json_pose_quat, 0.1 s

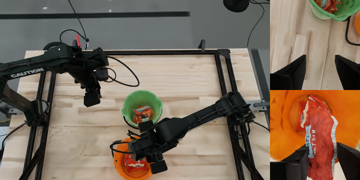R -163 -29 159, -4 21 -98, 97 26 2, 33. L 51 157 231, -9 -31 -95, -98 -16 14, 36. Camera -288 21 1040, 39 0 -92, -1 -100 0
{"right": {"position": [-0.163, -0.029, 0.159], "rotation": [0.079, -0.604, -0.790, -0.071], "gripper": 0.033}, "left": {"position": [0.051, 0.157, 0.231], "rotation": [0.148, 0.757, -0.632, 0.066], "gripper": 0.036}}

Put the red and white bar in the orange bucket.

{"right": {"position": [-0.175, -0.010, 0.131], "rotation": [0.076, -0.584, -0.806, -0.060], "gripper": 0.000}}
